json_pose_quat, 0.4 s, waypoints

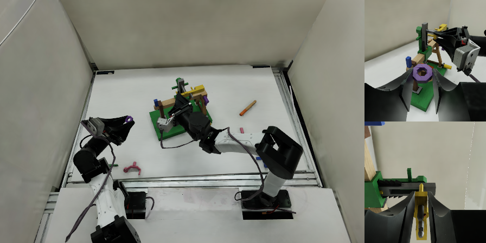R 355 56 271, 82 58 1, -1 -1 100, 18. L 223 239 314, 71 -67 24, -69 -73 1, 28. Camera -191 23 964, 53 2 -85, -1 -100 -3
{"right": {"position": [0.355, 0.056, 0.271], "rotation": [0.325, 0.325, 0.623, 0.634], "gripper": 0.018}, "left": {"position": [0.223, 0.239, 0.314], "rotation": [0.294, 0.574, -0.224, 0.731], "gripper": 0.028}}

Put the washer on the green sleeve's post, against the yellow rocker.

{"right": {"position": [0.361, 0.058, 0.270], "rotation": [0.322, 0.323, 0.626, 0.632], "gripper": 0.000}, "left": {"position": [0.223, 0.239, 0.315], "gripper": 0.000}}
